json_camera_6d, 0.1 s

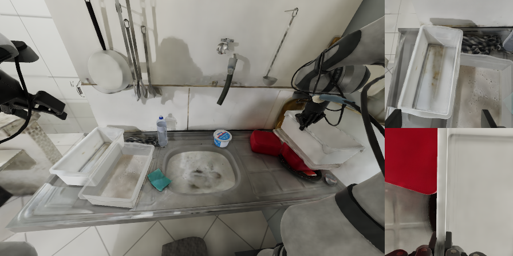R 571 -2 687, 7 78 62, 100 -9 -1, 12. L -418 -30 387, -10 40 91, 99 -1 11, 89. Camera 627, 5 -80 -60
{"right": {"position": [0.571, -0.002, 0.687], "rotation": [-0.049, -0.617, 0.786, 0.996, -0.088, -0.007], "gripper": 0.012}, "left": {"position": [-0.418, -0.030, 0.387], "rotation": [-0.051, -0.917, 0.396, 0.993, -0.006, 0.114], "gripper": 0.089}}

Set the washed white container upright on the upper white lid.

{"right": {"position": [0.582, 0.003, 0.704], "rotation": [-0.062, -0.619, 0.783, 0.995, -0.104, -0.003], "gripper": 0.000}, "left": {"position": [-0.418, -0.030, 0.387], "rotation": [-0.051, -0.917, 0.396, 0.993, -0.006, 0.114], "gripper": 0.089}}
